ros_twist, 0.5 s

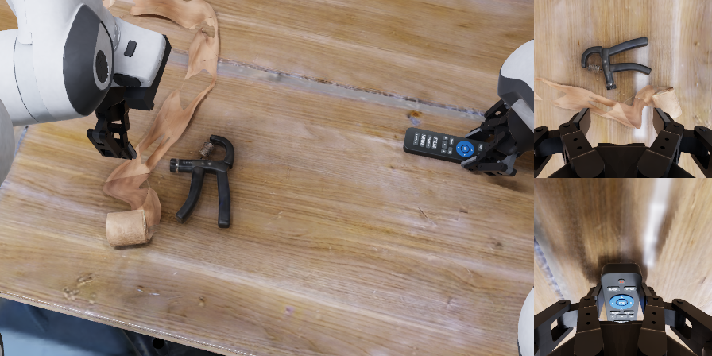R 696 -212 23, 0 46 -89, -100 0 0, 39. L 541 269 170, 0 -17 -99, -100 0 0, 70. Camera 117 -14 1043, 41 10 -91, 23 -97 0

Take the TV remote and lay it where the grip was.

right_twist: {linear: {x: 0.000, y: 0.000, z: 0.061}, angular: {x: 0.00, y: 0.01, z: 0.00}}
right_gripper: {position: 0.070}
left_twist: {linear: {x: 0.000, y: 0.000, z: 0.000}, angular: {x: 0.00, y: 0.00, z: 0.00}}
left_gripper: {position: 0.070}
